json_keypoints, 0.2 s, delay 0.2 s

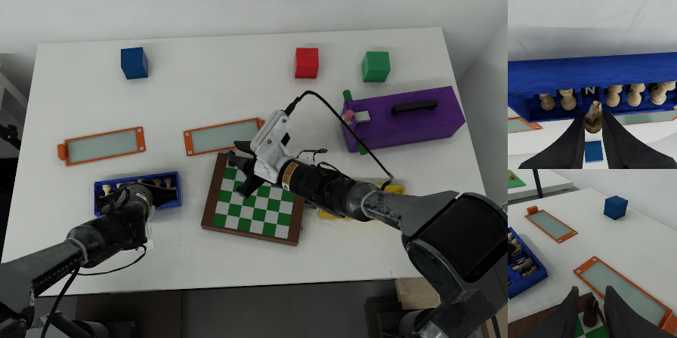R 333 26 105, 55 72 -42, 80 -60 2, 21. L 283 217 51, 55 13 -82, -10 99 9, 14. Camera 0 -1 853, 37 -1 -93, -3 -100 0
{"right": {"points": [266.3, -60.7, 155.1, 316.2, 38.2, 104.7, 349.1, 13.4, 105.4]}, "left": {"points": [216.8, 201.4, 149.8, 281.4, 233.7, 52.5, 284.8, 200.0, 49.5]}}

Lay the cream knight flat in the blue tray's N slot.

{"right": {"points": [269.6, -58.4, 146.5, 318.4, 39.8, 93.3, 351.8, 14.6, 94.0]}, "left": {"points": [220.3, 199.5, 145.6, 284.0, 226.6, 47.1, 286.1, 206.8, 45.0]}}
